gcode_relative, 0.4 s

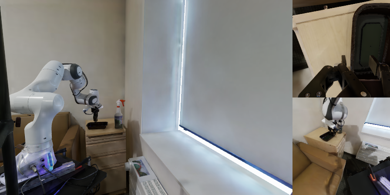R 671 312 88, 18 14 -97, 77 60 22, 50. Camera -379 -821 531, 88 46 -12, 47 -88 2

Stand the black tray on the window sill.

G91 G1 X5.1 Y1.0 Z-26.3 A0.1 B-0.1 C0.0 S49.8
